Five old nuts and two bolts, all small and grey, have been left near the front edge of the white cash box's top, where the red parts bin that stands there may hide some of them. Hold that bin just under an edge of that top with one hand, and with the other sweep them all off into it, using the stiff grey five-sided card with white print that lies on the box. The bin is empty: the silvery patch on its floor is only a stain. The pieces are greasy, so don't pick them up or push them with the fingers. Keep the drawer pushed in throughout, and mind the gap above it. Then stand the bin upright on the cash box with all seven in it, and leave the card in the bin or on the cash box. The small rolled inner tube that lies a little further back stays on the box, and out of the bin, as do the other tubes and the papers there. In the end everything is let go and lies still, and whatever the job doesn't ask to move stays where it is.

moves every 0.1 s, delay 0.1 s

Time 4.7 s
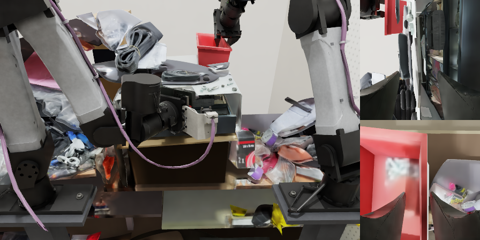C530 R536561480492566574600506506034 L501574400560509579501599487052

R503501498 L505490500500501497500
R502498499 L502491500500500497500
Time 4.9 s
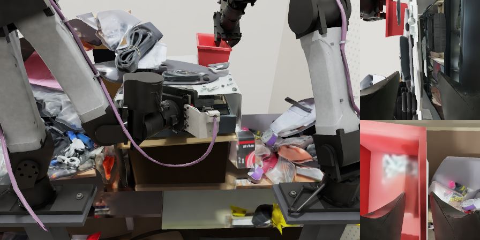C530 R536562480492567573600506506034 L502573400561509579502599487052

R501497499 L501495500
R500495500 L501498500
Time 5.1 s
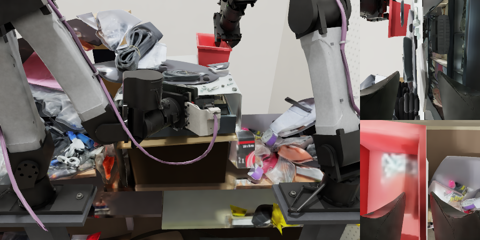C530 R536563480492568573600506506034 L502572400561508579503599488052

R500495500
R500494500
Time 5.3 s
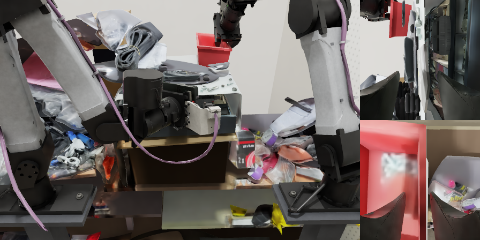C530 R536563480492568573600506506034 L503571400561508579503599488052

R500495500
R500495500
